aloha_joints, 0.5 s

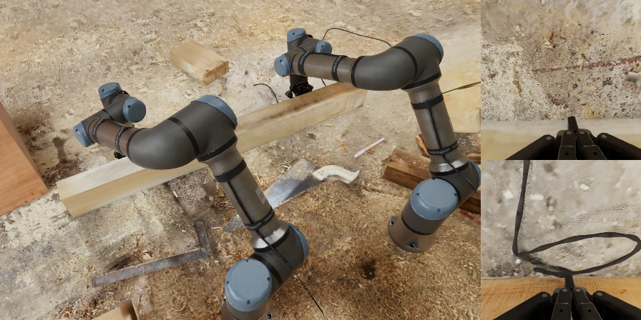R joints -77 -132 -72 -83 93 11, 670 -270 35, -29 -1 -96, 3 -100 0, 0. L joints -68 -132 -73 -82 96 19, 650 450 33, -30 -1 -95, 3 -100 1, 0. Camera -339 482 1147, 58 -27 -77, -42 -91 0
[-1.189, -2.297, -1.279, -1.429, 1.672, 0.336, 0.00, -1.341, -2.302, -1.258, -1.446, 1.629, 0.187, 0.00]

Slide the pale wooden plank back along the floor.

[-1.186, -2.270, -1.308, -1.419, 1.674, 0.340, 0.00, -1.337, -2.280, -1.288, -1.437, 1.630, 0.191, 0.00]
